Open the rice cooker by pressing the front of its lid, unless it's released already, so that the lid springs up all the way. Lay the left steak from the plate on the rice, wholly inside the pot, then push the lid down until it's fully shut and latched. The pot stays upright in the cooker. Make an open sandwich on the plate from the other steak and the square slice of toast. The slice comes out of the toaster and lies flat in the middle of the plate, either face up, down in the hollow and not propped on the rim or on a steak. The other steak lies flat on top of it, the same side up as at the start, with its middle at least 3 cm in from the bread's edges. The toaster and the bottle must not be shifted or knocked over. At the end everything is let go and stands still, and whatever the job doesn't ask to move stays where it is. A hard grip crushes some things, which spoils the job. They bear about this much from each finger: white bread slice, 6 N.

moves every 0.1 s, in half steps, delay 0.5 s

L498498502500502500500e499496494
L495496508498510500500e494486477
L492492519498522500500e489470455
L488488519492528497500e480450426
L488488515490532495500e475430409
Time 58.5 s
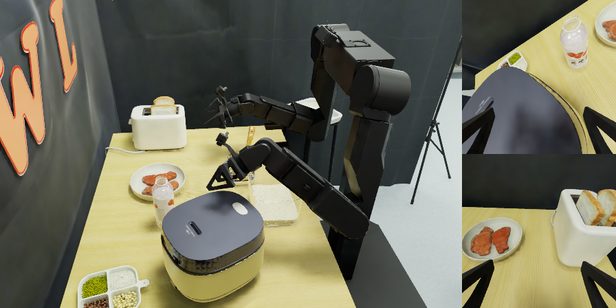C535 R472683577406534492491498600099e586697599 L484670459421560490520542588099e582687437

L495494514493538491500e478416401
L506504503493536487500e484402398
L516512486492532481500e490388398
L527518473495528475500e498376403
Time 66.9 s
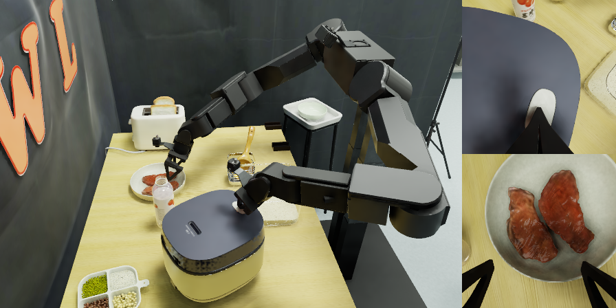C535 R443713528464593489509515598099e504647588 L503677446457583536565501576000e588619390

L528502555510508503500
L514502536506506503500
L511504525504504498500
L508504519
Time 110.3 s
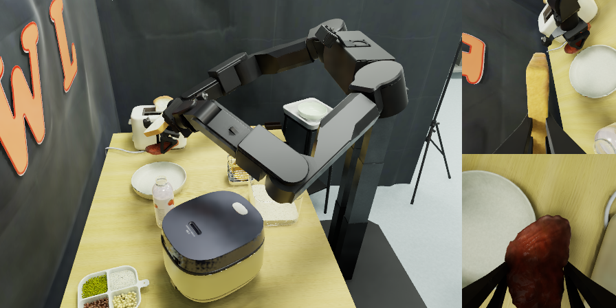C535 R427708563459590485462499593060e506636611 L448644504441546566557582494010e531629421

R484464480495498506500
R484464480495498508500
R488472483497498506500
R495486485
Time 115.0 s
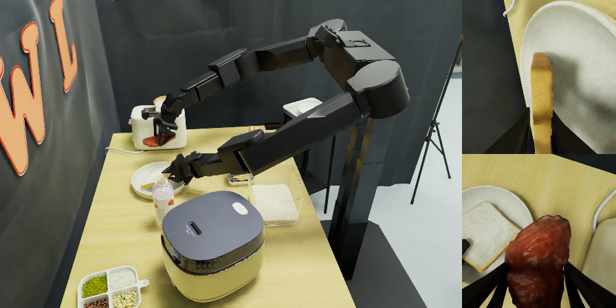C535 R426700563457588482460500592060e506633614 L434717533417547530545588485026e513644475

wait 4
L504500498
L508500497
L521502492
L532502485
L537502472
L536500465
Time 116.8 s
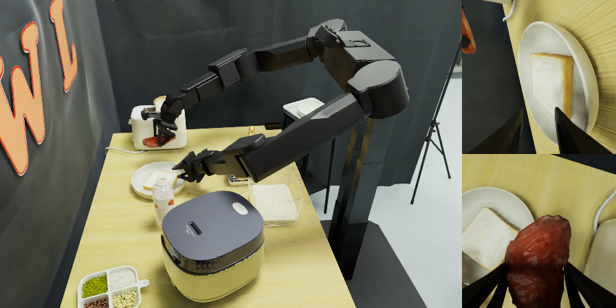C535 R425700560457588482461500592060e505633612 L445712531418548530546587483035e513640463

R505542466 L516370425
R502534484 L518370427
R500520502 L515376431
R499512506 L515386435
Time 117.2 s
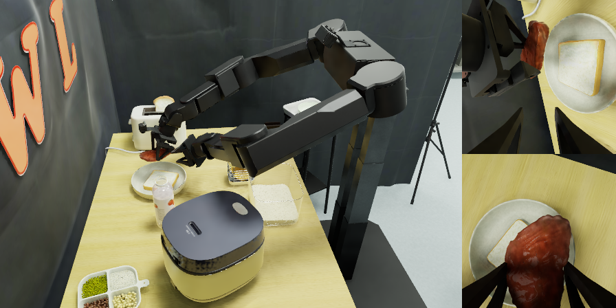C535 R427704539456588480460501591060e502636599 L447690525418548531545588483035e513625450

R502508504 L511416453
R502508504 L507440467
R502508502 L506472484
R502508502 L501482488
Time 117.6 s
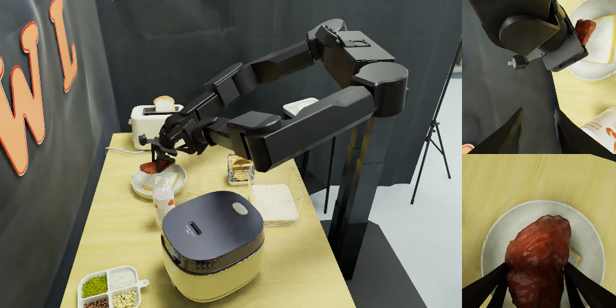C535 R428709531456588481460501592060e501639590 L450668511418548531545587483035e518609434

R504506502 L497488490
R502504498 L497488490
L497488488
L497488490
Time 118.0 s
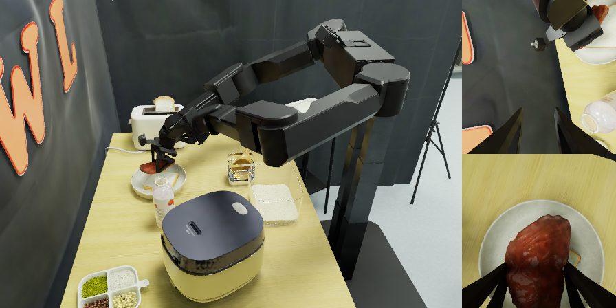C535 R427710532456588481461500592060e501639590 L452655504418548531545588483035e524600426

L499494494
hold
hold
hold
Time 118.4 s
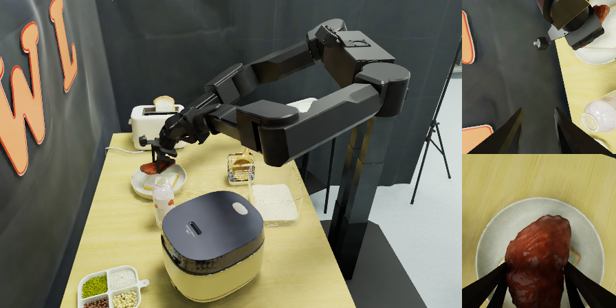C535 R428711532457588482461500592060e502640590 L452654504418548531545588484035e524599426

R500510502
R500520504
R501540506
R501552508
R501550510
R501540510
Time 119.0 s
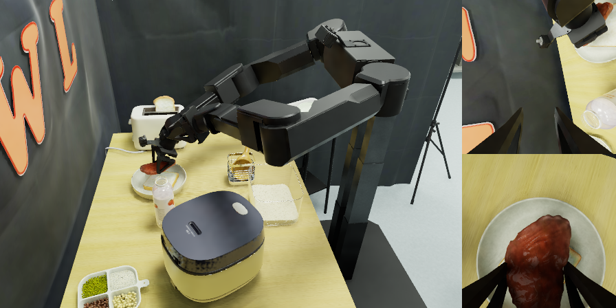C535 R428711532456588481460500592060e502640589 L452653503417547530545588484035e525598425

R499526510
R499520506
R500516504
R502512502
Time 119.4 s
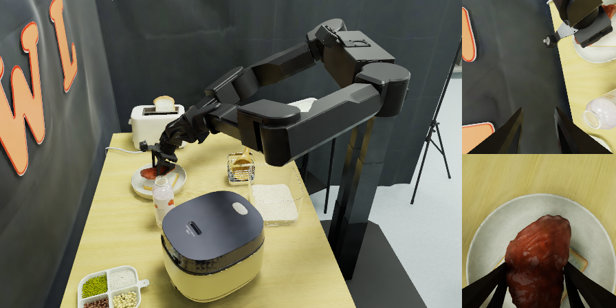C535 R427717532456588481459500591060e502642587 L452653503417547530545588484035e525598425

R502506502500500500523
R502504502500500500523
R502504502500500500516
R502504502
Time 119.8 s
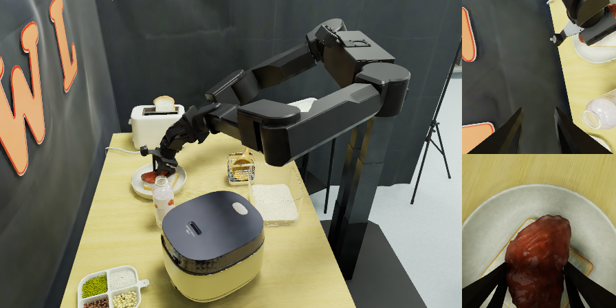C535 R427722533456588481460500592060e503644584 L452653503417547530545588484035e525598425

R502504502
R502504502
R502502502
hold
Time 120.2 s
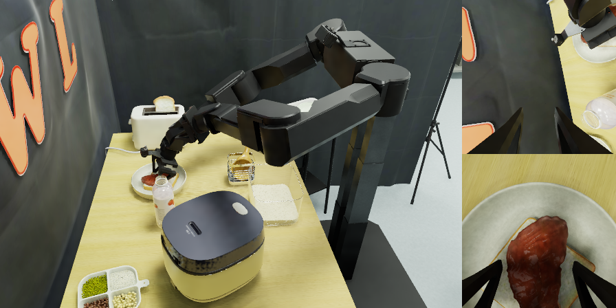C535 R427723533456588481460500592080e503644583 L452653502417547530545588484035e525598425

hold
hold
hold
R500492502
R500484504
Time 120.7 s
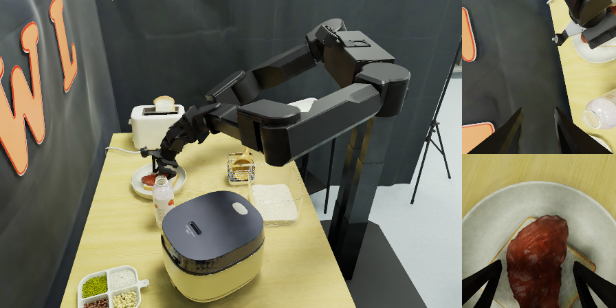C535 R427723533456588481460500592081e503644583 L452653502417547530545588484035e525598425

R502458500
R497436506
R503420514
R500402516
R515394530495496506500
R528396543496496504500
R539398552
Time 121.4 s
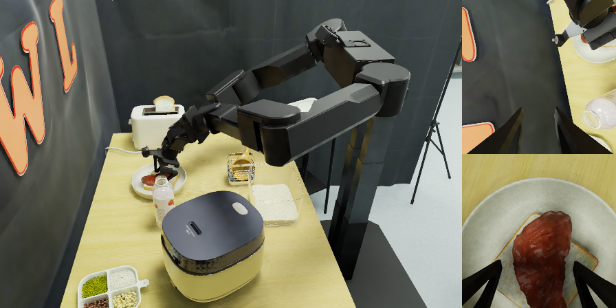C535 R430721533458589482461500592081e503644586 L452653502417547530545588484035e525598425

R537394550495498506500
R534398540495496506500
R533408536496496504500
R521432526
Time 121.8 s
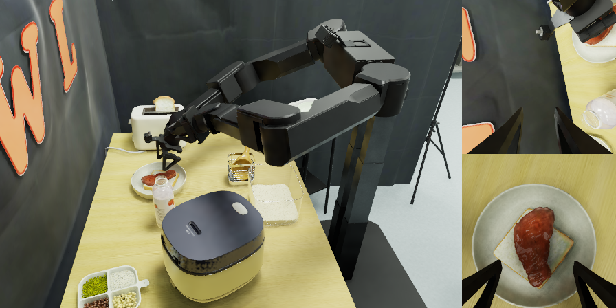C535 R433708538458589483461499592081e503639599 L452653502417547530545588484035e525598425

R512450517
R503468506
R498476504
R491480505
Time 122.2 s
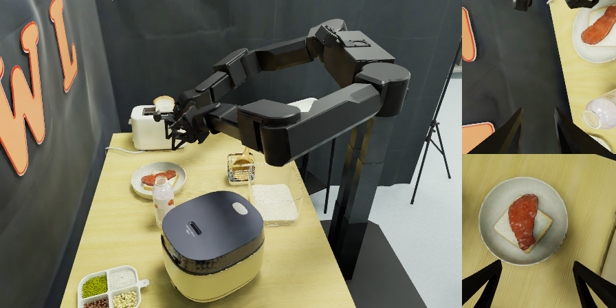C535 R441693549458589483460499592081e506633616 L452653503417547530545588484035e525598425

R491480505
R493484505
R498492504
hold
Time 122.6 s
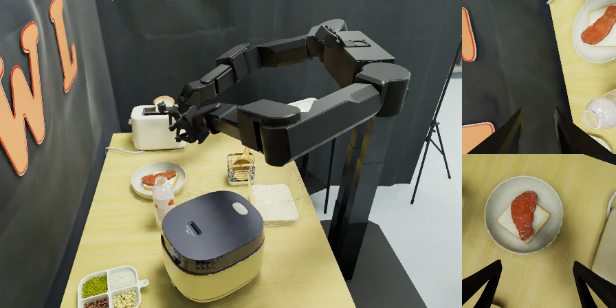C535 R444687552458589482459499591081e508630621 L452653503417547530545588484035e525598425

hold
hold
hold
hold
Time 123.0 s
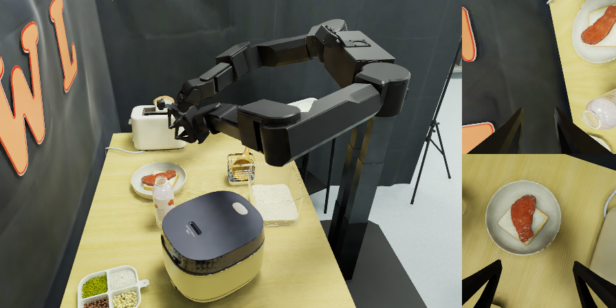C535 R443685552457588481460500592081e508629622 L452653503417547530545588484035e525598425

hold
hold
hold
hold
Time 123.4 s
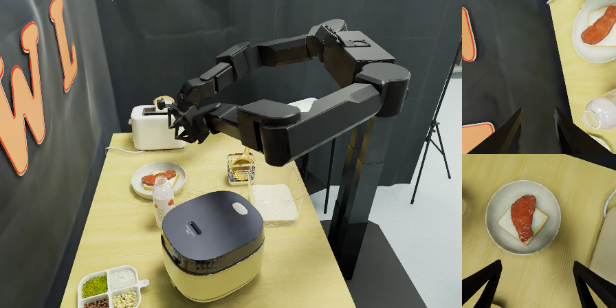C535 R444685552457588481460500592081e508629622 L452653503417547530545588484035e525598425

hold
hold
hold
hold
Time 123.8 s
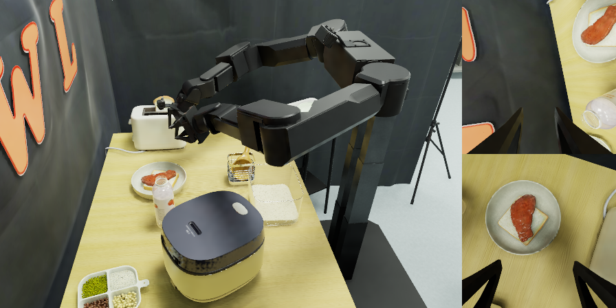C535 R443685552457588481460500592081e508629622 L452653503417547530545588484035e525598425

done
